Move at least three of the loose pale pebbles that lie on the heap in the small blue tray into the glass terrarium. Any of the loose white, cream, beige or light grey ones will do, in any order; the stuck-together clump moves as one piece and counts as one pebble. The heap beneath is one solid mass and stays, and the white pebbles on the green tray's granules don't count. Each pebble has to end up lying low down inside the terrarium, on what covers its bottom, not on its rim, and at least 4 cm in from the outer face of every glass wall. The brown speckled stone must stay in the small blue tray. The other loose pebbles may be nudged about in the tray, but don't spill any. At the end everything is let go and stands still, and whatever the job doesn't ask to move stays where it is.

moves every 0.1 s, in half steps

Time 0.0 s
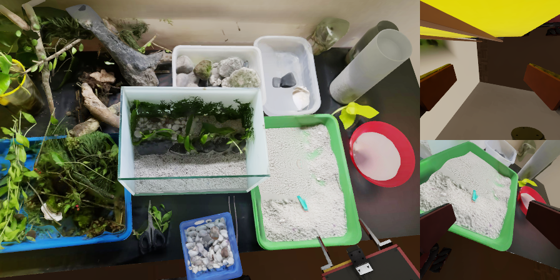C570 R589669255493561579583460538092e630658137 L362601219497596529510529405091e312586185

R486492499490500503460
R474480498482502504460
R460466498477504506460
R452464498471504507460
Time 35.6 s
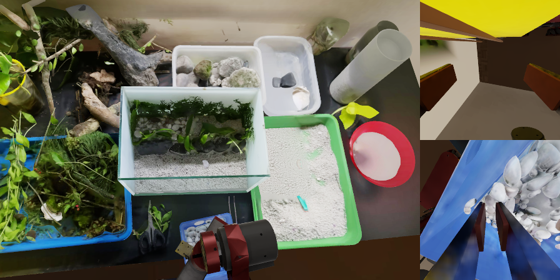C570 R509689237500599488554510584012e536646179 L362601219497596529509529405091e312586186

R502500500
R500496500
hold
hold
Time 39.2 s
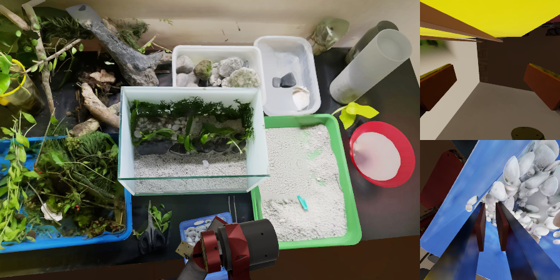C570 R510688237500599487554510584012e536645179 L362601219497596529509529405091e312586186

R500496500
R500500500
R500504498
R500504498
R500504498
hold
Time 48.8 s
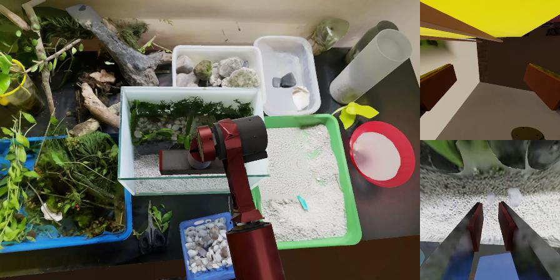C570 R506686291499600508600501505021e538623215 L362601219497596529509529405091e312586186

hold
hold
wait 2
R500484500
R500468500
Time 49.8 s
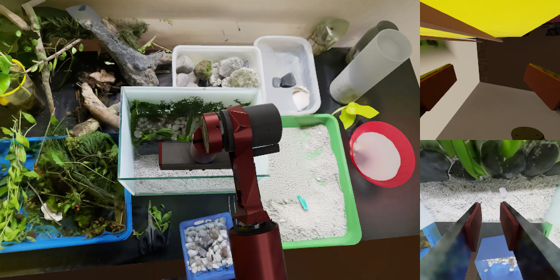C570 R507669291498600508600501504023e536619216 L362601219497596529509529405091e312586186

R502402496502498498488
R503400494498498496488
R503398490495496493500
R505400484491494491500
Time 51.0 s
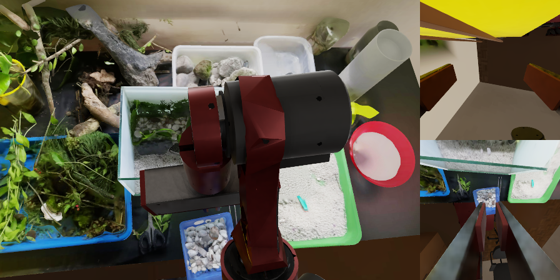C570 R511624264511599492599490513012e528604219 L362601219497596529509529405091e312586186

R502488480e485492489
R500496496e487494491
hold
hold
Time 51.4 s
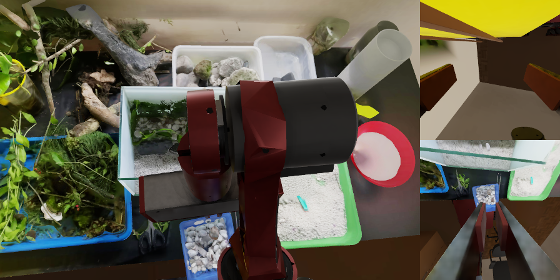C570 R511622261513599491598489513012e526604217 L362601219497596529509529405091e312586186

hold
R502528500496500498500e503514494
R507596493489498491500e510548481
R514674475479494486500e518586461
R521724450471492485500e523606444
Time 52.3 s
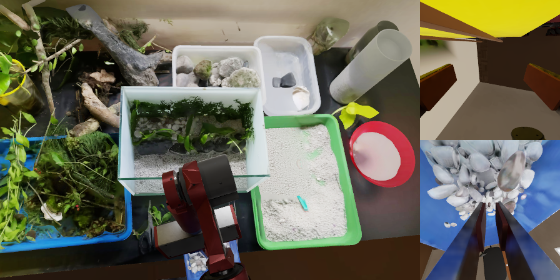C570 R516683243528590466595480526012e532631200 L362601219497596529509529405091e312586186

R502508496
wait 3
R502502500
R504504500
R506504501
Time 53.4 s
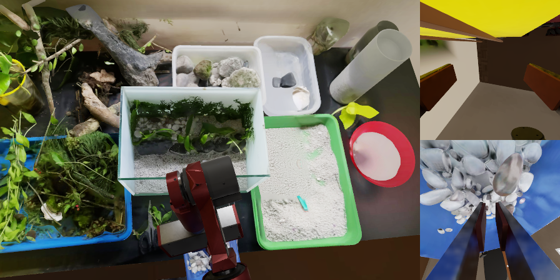C570 R518684243528590467595480526012e533632200 L362601219497596529509529405091e312586186

R502504500
R502504498
R500506498
R500506500
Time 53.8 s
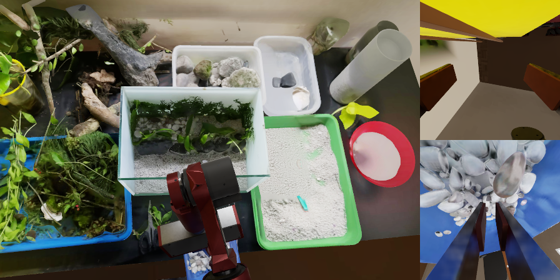C570 R518685243528590467595480526012e533632200 L362601219497596529509529405091e312586186

R502504500
R502504500
R502504500
R502504498
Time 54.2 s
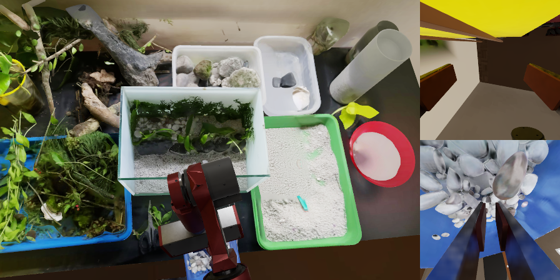C570 R518686243528590467595480526012e533632200 L362601219497596529509529405091e312586186

R500504498
R500504500
hold
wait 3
R500502498
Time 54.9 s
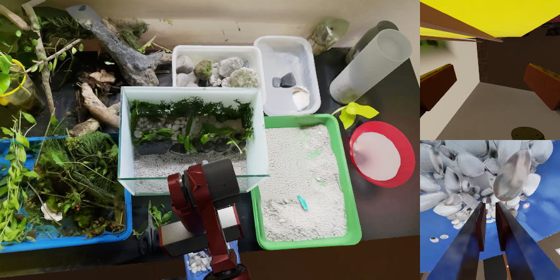C570 R518687243528590467595480526012e533633200 L362601219497596529509529405091e312586186

R500504498
R500504498
R500504498
R500504498
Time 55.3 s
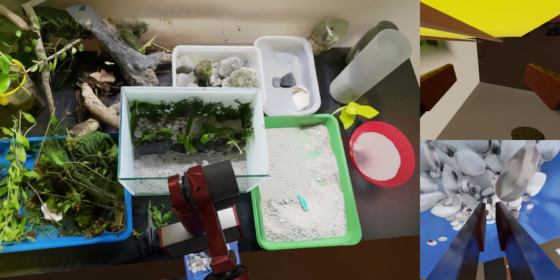C570 R518688243528590467595480526012e533633199 L362601219497596529509529405091e312586186

R500506498
R500506498
R502504498
R502504500
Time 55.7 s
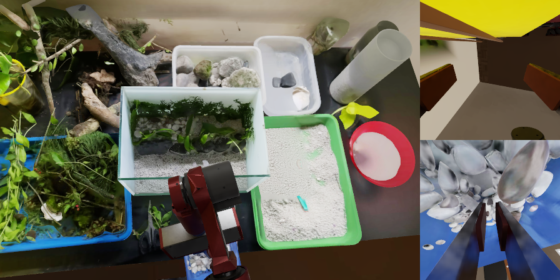C570 R518689242528590467595480526012e533634199 L362601219497596529509529405091e312586186

R500504500
R500504500
R502506498
R502506498
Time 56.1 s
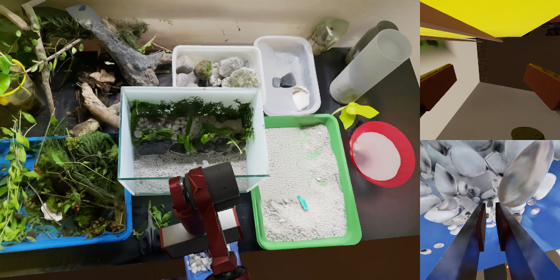C570 R518689242528590467595480526012e534634199 L362601219497596529509529405091e312586186

R500500500
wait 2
R500498500
R500496500
hold
R500498500500500500494
R498500500500500500494
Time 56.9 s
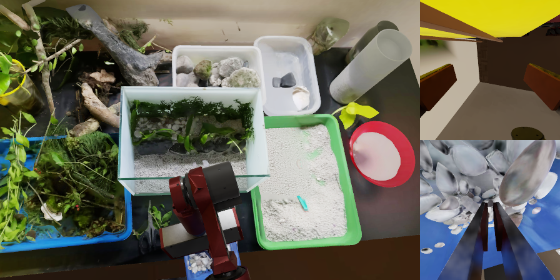C570 R518689242528590467595481526006e534634199 L362601219497596529509529405091e312586186

hold
hold
hold
R500500500500500500506
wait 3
R500498496
R501496494
R500486496
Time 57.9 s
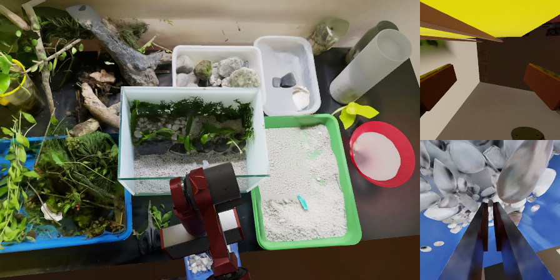C570 R519688242528590467595480525006e534634198 L362601219497596529509529405091e312586186

R500476496
R500456498
R500440500
R493424511506502503500
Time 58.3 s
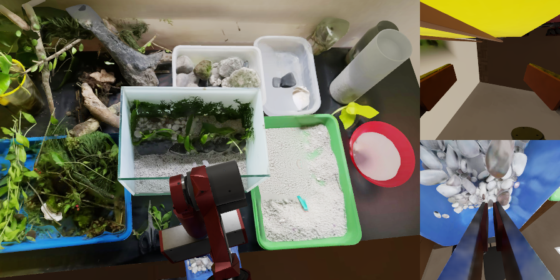C570 R519678241527590467595481525006e532632199 L362601219497596529509529405091e312586186

R486412523510502505500
R476410538517504510500
R469410549523508512500
R467412551525508512500
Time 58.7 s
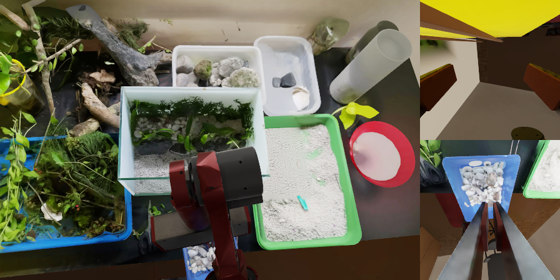C570 R513659250520596479597484519006e529624204 L362601219497596529509529405091e312586186

R467412551525508514500
R467412555523508514500
R467414557525506514500
R474420568529506515500
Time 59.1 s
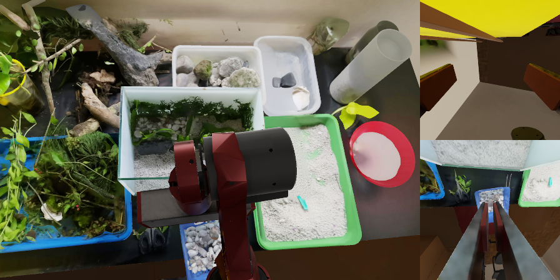C570 R506640262509600496599492511006e526615209 L362601219497596529509529405091e312586186

R479428576529506513500
R483440573525506512500
R488450567523506510500
R491462553519504508500
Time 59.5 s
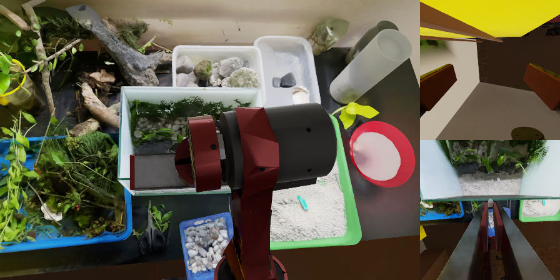C570 R503628277500599515600499506006e525608214 L362601219497596529509529405091e312586186

R494472542515502507500
R498486522508500503500
R500496504
hold
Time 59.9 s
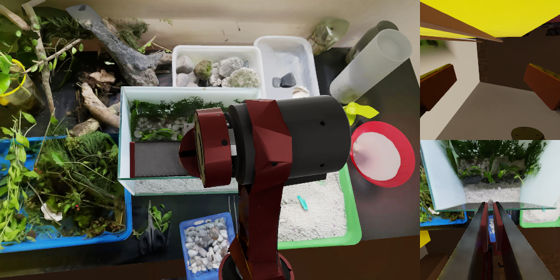C570 R502626281498598520600501506006e526607215 L362601219497596529509529405091e312586186

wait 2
R499514508e502504500
R498554526496500498500e512514503
R496604544494500495500e522524506
R495646550492500495500e530536505
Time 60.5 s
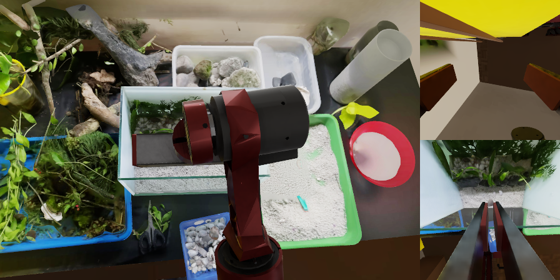C570 R501637287500598519600499506006e528609216 L362601219497596529509529405091e312586186

R496676540490500499500e534540505
R498686522490500501500e536542501
R498676504488500501500e534538501
R499642492490502501500e528528503
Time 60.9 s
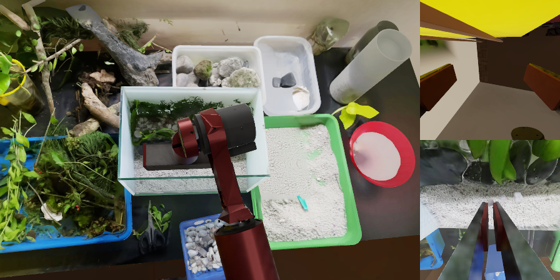C570 R500675292500599511600499506006e535618216 L362601219497596529509529405091e312586186

R501586490494502501500e516518499
R502532496e506508499
R500504500
hold
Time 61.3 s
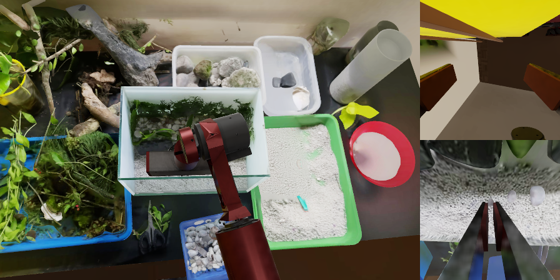C570 R500687291499600508600500505006e537621216 L362601219497596529509529405091e312586186

hold
hold
R500500500500500500517
R500500500500500500517
hold
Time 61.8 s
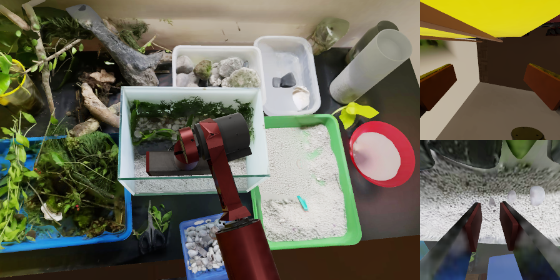C570 R500687291499600508600500505023e537621216 L362601219497596529509529405091e312586186

hold
hold
hold
R502482500
R500464500
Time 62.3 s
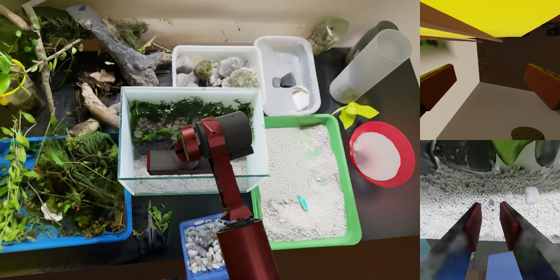C570 R501684291499600508600500505023e537620216 L362601219497596529509529405091e312586186

R500444500502500500510
R500428498502500500510
R498412498502500500515
R498398500502498500513
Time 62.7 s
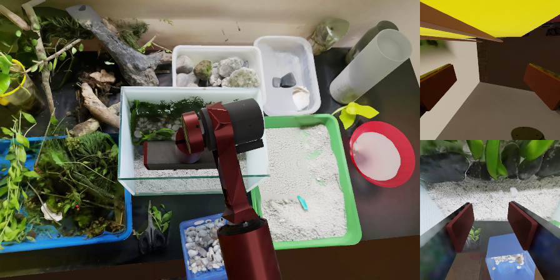C570 R501670291499600509600501504043e535617217 L362601219497596529509529405091e312586186

R498394496506498501517
R499394494510500501515
R499404492512500503515
R501414490512500503513
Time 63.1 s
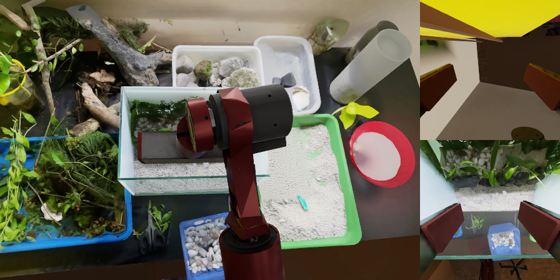C570 R501647290498599515600502505070e531612217 L362601219497596529509529405091e312586186

R501434492508500501509
R499452494506500499507
R500474498
R500494500
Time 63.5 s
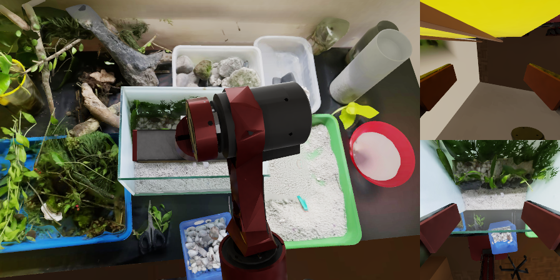C570 R501636289498598520600501505079e530610217 L362601219497596529509529405091e312586186

hold
hold
hold
hold
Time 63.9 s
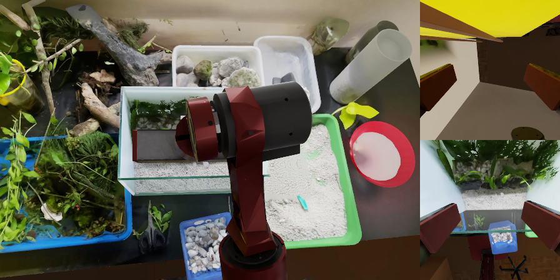C570 R501636289498598520600501505079e530610217 L362601219497596529509529405091e312586186

hold
hold
hold
hold
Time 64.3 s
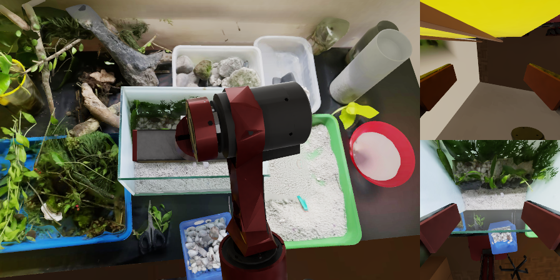C570 R501636289498598520600501505079e530610217 L362601219497596529509529405091e312586186

hold
hold
hold
hold
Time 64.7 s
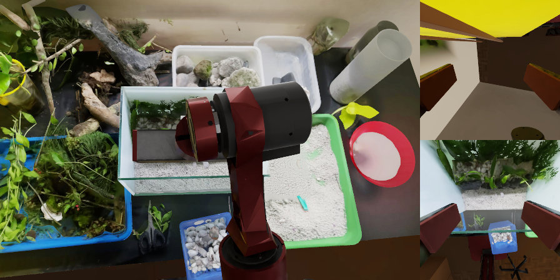C570 R501636289498598520600501505079e530610217 L362601219497596529509529405091e312586186

done
